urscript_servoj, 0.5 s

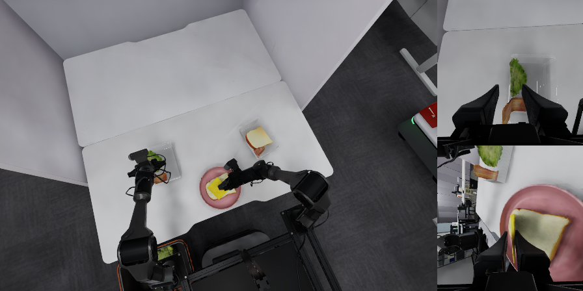R joints 26 108 -43 90 42 -69, 255 -23 77, 4 78 -62, 27 -61 -75, 13. L joints -8 110 -73 19 32 -25, 461 264 117, 49 10 -87, 3 -99 -10, 45. Camera 142 34 1103, 28 -11 -95, -35 -94 0
servoj([0.4453, 1.8911, -0.7477, 1.5694, 0.7403, -1.2074]) # right
rq_move(222) # right
servoj([-0.1348, 1.9196, -1.2818, 0.3367, 0.5500, -0.4304]) # left
rq_move(140) # left

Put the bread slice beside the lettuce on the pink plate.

servoj([0.4450, 1.8932, -0.7447, 1.5742, 0.7403, -1.2100]) # right
rq_move(61) # right
servoj([-0.1348, 1.9197, -1.2818, 0.3367, 0.5500, -0.4315]) # left
rq_move(141) # left
